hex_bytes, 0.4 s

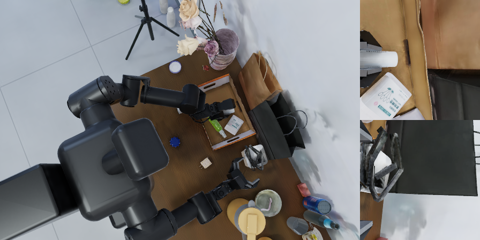R 305 1325 -3, 80 26 54, 56 0 -83, 107. L 206 1445 274, 60 78 15, 23 0 -97, 28. Camera 1488, -2 99 16, 100 2 0

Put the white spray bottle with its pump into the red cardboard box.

8008008008008008000187A88118738027FE8009F2
